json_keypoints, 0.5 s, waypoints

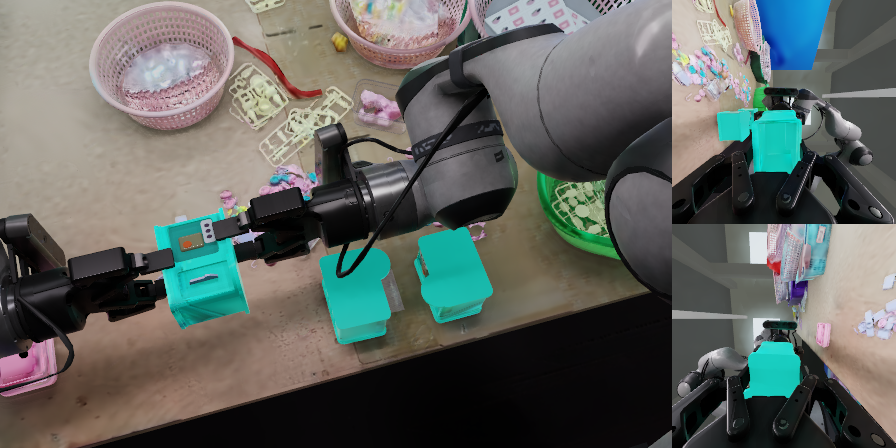R 414 35 215, 0 100 -1, 2 -1 -100, 74. L 395 95 217, 1 -100 0, 0 0 100, 71. Camera 67 -2 955, 41 -12 -90, -27 -96 0
{"right": {"points": [414.5, -84.8, 216.0, 412.9, 35.5, 262.0, 415.0, 34.9, 168.5]}, "left": {"points": [394.3, 214.6, 216.1, 395.4, 94.8, 262.1, 395.3, 94.3, 171.3]}}

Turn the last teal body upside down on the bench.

{"right": {"points": [414.3, -92.5, 215.6, 413.7, 27.5, 242.5, 414.8, 27.5, 188.9]}, "left": {"points": [394.5, 225.1, 216.6, 395.0, 105.3, 271.4, 394.7, 104.8, 163.0]}}
